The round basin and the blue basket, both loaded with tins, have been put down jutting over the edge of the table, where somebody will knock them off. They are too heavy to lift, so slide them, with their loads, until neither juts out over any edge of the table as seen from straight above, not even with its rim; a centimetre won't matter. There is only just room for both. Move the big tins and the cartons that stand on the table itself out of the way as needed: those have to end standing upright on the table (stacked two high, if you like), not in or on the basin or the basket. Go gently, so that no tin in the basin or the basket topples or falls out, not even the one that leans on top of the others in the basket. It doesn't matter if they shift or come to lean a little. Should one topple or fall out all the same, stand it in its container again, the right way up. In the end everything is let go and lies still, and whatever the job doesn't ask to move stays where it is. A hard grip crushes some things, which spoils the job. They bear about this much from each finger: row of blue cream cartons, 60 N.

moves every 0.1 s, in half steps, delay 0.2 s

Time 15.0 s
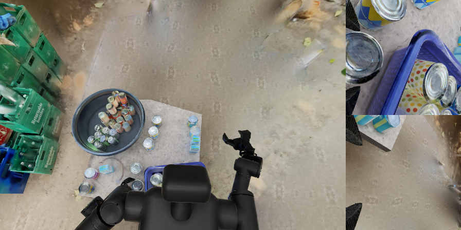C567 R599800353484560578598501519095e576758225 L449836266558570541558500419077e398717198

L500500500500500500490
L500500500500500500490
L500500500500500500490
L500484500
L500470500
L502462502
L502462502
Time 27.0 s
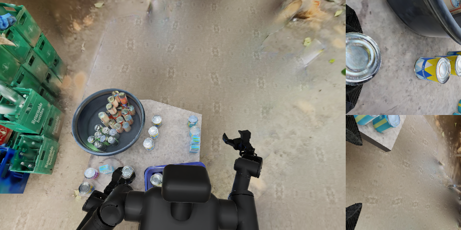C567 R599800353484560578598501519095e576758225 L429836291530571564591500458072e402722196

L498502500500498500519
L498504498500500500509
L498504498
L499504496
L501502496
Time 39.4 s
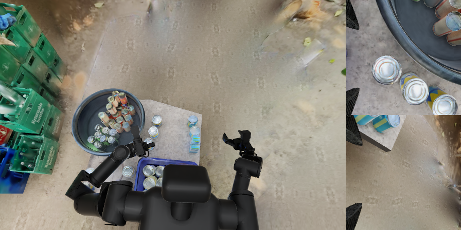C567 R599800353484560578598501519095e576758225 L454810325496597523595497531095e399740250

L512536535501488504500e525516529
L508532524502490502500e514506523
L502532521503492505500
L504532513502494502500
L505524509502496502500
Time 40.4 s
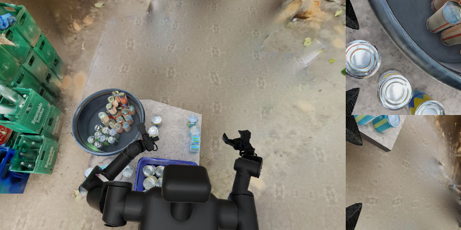C567 R599800353484560578598501519095e576758225 L457824336487596527590500543095e409747257

L497510506
L497510504
L498508502
hold
hold
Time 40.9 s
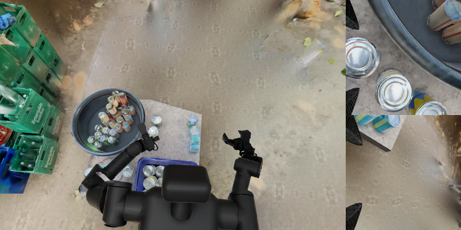C567 R599800353484560578598501519095e576758225 L457826337487596526590500543095e409746259

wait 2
L498516500
L496534499
L494542497
L497542495
L498534498
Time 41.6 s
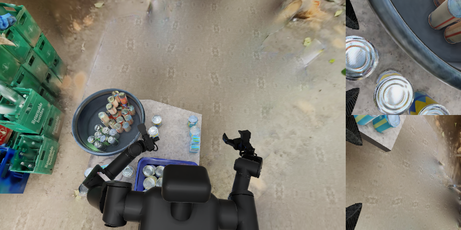C567 R599800353484560578598501519095e576758225 L457832337487595527590500543095e410747259

L500524498
L500510500500498500466
L500504500500500500466
L498502500500500500470
L498500498500500500484
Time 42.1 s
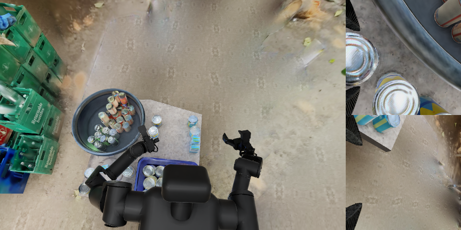C567 R599800353484560578598501519095e576758225 L457837337487596527590500543077e412748259

L498500498498500500490
L498500498498500500490
L498500500500500500490
L498486500
L498472500
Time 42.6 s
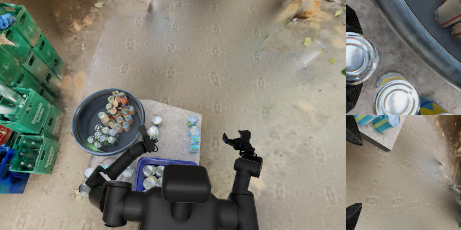C567 R599800353484560578598501519095e576758225 L457837337488596526590500543072e411748259

L501462504
L503462507
L501476504
L501490504
L500496502
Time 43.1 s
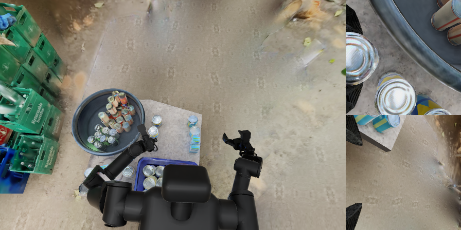C567 R599800353484560578598501519095e576758225 L457831336487596526590500543072e410747259

hold
L502496502
L502496502
L502498502
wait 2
L518498499
L537498496
L560500492
L571500488
L561500490
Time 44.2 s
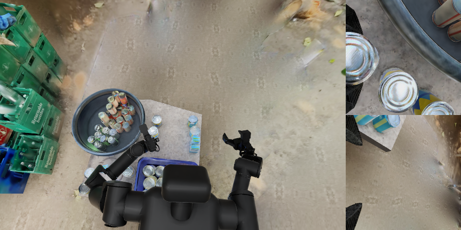C567 R599800353484560578598501519095e576758225 L462830336487596526590500543072e413749259

L559500490
L563500491
L561502490
L550506491
L541508495
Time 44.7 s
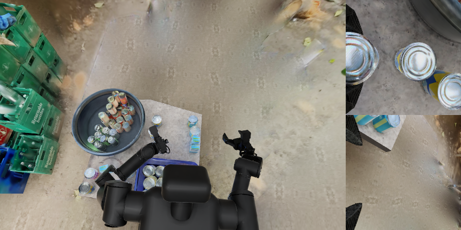C567 R599800353484560578598501519095e576758225 L479830333488596526590500543072e423754260

L542508493
L525504496
L514510499
L510516500
L513516498
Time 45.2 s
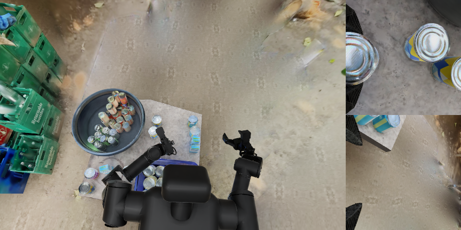C567 R599800353484560578598501519095e576758225 L485832332487596526590500543072e429756260

L511514498
L508510499
L506510499
L504512501
L502512500
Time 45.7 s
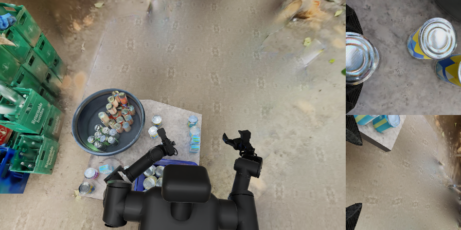C567 R599800353484560578598501519095e576758225 L487835331487596526590500543072e431756260

L502510500
L504504501500500500523
L504502501500500500523
L502502500500500500519
L498504498500500500509
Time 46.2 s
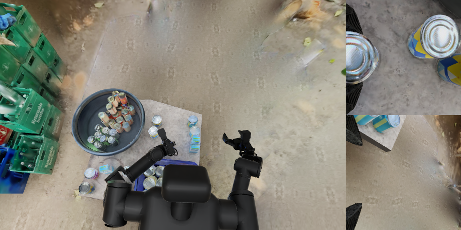C567 R599800353484560578598501519095e576758225 L488837332488596526590500543085e432756260

L498504498
L499504496
L499502496
L501502496
hold
hold
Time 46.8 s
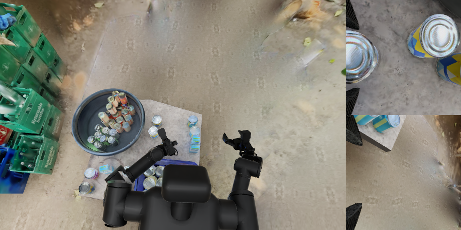C567 R599800353484560578598501519095e576758225 L488837332488596526590500543095e432756261

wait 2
L500482500
L500464500
L486446520506496503500
L471438536511492506500
L460460552513490506500
L455484559511490506500
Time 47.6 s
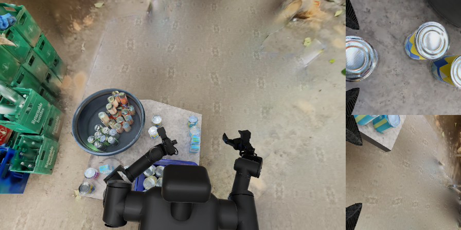C567 R599800353484560578598501519095e576758225 L485828334484594529589501546095e430756261

L454496555509492506500
L453496557511492506500
L453498557511492506500
L459498550509492506500
L464496542507492505500
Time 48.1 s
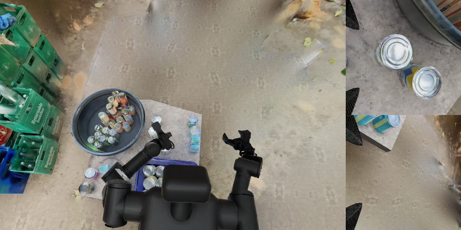C567 R599800353484560578598501519095e576758225 L474826348477590536585500552095e428754264

L471496536506494503500
L476496530506496501500e506502501
L479496525506496503500e508502499
L490502512
L492502511
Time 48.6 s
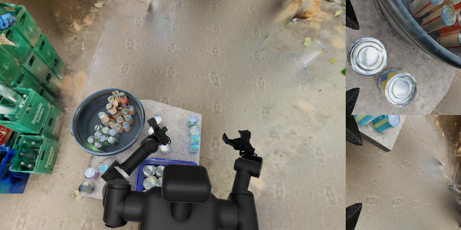C567 R599800353484560578598501519095e576758225 L467825356472587540583500556095e429754266

L491498515502498500500
L492498513
L492500513504498501500
L492500513
L492500511502498502500
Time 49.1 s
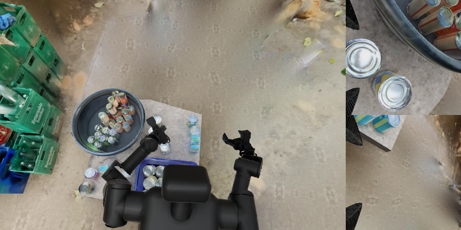C567 R599800353484560578598501519095e576758225 L465826358471586541582500557095e429753267

L492500511
L496498509
L499498504
L502498502
hold
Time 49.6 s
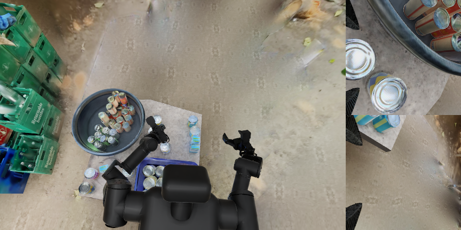C567 R599800353484560578598501519095e576758225 L463827360470586541581501558095e430753268

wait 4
L498516502
L496532501
L494542497
L499544496
L499534496
L498524498
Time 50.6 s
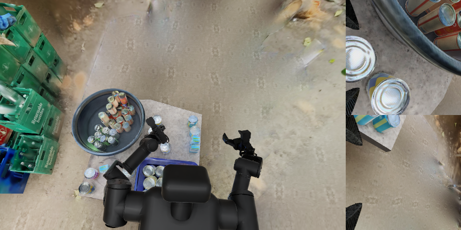C567 R599800353484560578598501519095e576758225 L463834360470586542582500558095e431754268

L498512500500500500466
L498504500500500500466
L498500500500500500471
L498500498500498500484
L498502498500498500490
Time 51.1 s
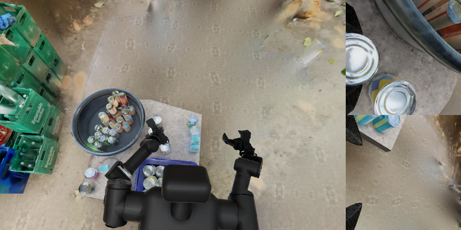C567 R599800353484560578598501519095e576758225 L463837360471586542582500558071e432754268

L498500500500500500490
L500500500500500500490
L500486500
L500472500
L499462504
L501460506
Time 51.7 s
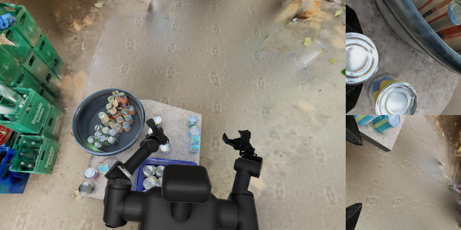C567 R599800353484560578598501519095e576758225 L463835359470586541581501558071e432754268

L501476504
L501490504
L500496502
L499496504
L499496504
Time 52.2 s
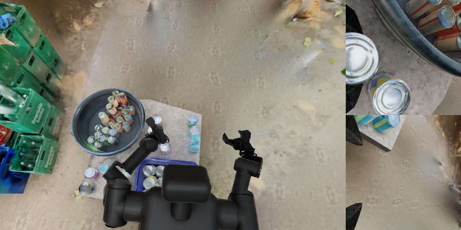C567 R599800353484560578598501519095e576758225 L463830360470586541581500558071e431754268

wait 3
L520498503500504500490
L540498503500508500490
L564500505500512500490
L572502505500514500490
L566500506500512500490
L566500506502512500490
L572500507502514500490
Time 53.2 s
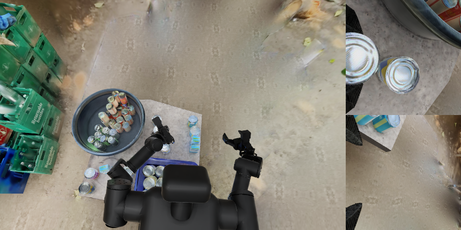C567 R599800353484560578598501519095e576758225 L477830361474586544586500551071e437754271

L570500504500514500490
L560502505500512500490
L552504507500510500490
L546506504500508500490
L530502503
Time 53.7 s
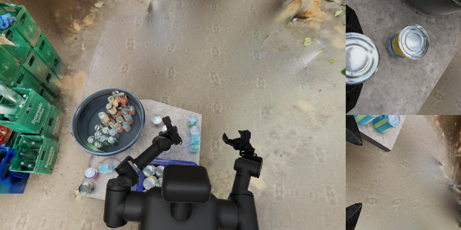C567 R599800353484560578598501519095e576758225 L492830362479586546591500541071e444753274

L520510502500506500490
L516518501e501492516
L514518499500504500490e501492516
L509512504
L508510503500504500490
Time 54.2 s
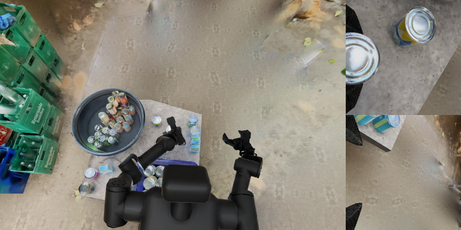C567 R599800353484560578598501519095e576758225 L498833362481586547593500537071e448752277

L508510501
L506510501
L502512498
L502512498e496494511
L504508499500502500524e494494511
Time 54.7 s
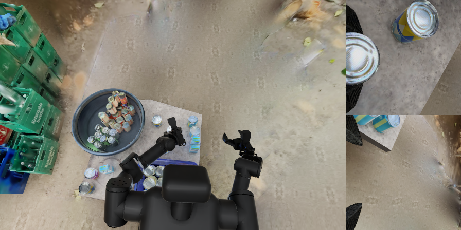C567 R599800353484560578598501519095e576758225 L498836363482586547593500536072e449752278

L502500502502504502524
L500502500500502500520
L499506496500500500509
L499506496
L499506494
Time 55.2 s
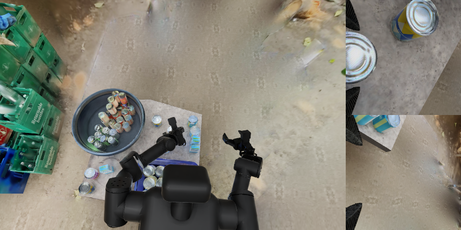C567 R599800353484560578598501519095e576758225 L499836363482586548593499536095e448751280

L501506494
L501504496
hold
hold
hold
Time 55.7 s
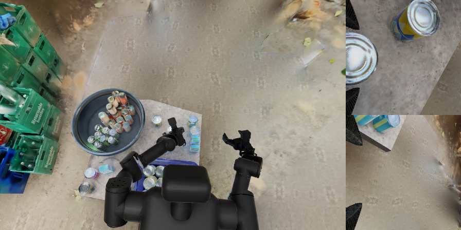C567 R599800353484560578598501519095e576758225 L499836363482586548593500536094e448751280

hold
L500480500
L500460500
L486434512500494500500
L471420523500488500500
L456442541502488498500
L445472547502488498500
L435488545500486500500
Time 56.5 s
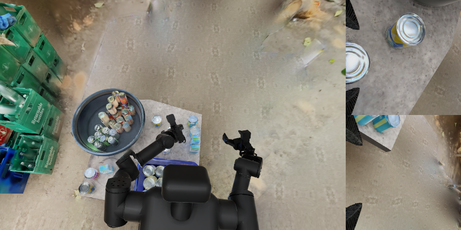C567 R599800353484560578598501519095e576758225 L494823366479586547591499541094e444750281

L437492546500486500500
L437494548502488500500
L441496544500488502500
L449498538500488502500
L460496533500492500500
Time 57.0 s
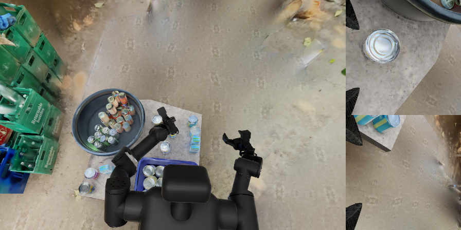C567 R599800353484560578598501519095e576758225 L479822376474586544586500551094e440747285

L467498525500494500500
L471496523502494500500
L481498515
L486504510500496500500e496490511
L490508508e498490512
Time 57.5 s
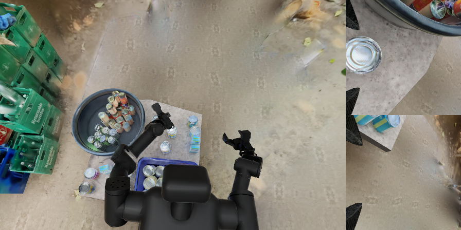C567 R599800353484560578598501519095e576758225 L472822382472586543583500555094e440745288

L490508508
L493508507500498500500
L493508505
L495506507500498500500
L495506507
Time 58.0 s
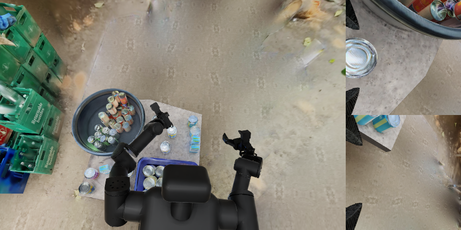C567 R599800353484560578598501519095e576758225 L470825383471586542582500557094e440744289

L497502506502498500500
hold
hold
hold
hold
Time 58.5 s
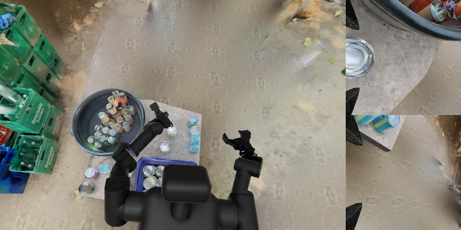C567 R599800353484560578598501519095e576758225 L469826384470586542581500558094e441744290

L500518498
L498534498
L497544495
L496542497
L498532498
L498520502
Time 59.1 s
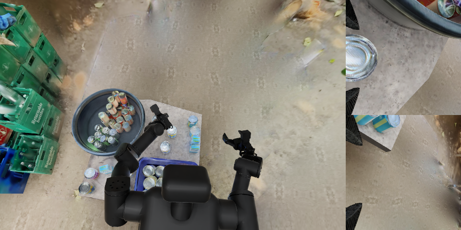C567 R599800353484560578598501519095e576758225 L469834383471586542582500558094e444744290

L497508504500498500466
L497500504500498500466
L499496504500500500471
L500498502500500500484
L498498502500500500490
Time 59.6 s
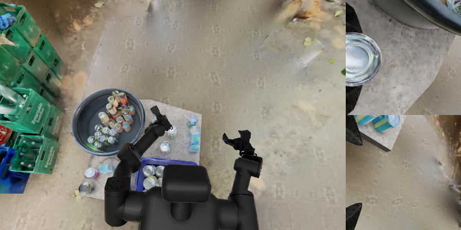C567 R599800353484560578598501519095e576758225 L469837383470586542581500558072e446744290

L498498502500500500490
L500498502500500500490
L500484502
L500468502
L501462504
L502466502
L502480500
